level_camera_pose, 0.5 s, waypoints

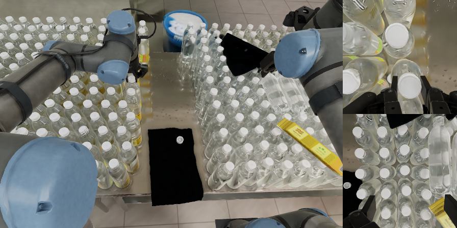R 358 459 457, -1 97 23, 100 0 6, 88. L -119 650 586, -2 97 22, 100 0 6, 32. Camera 864, 6 84 54, 100 -7 0
R590615364499597523600500506088 L470663397498597522600500506032

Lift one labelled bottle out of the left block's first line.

R590615364499597523600500506087 L485652400498597523600500506000
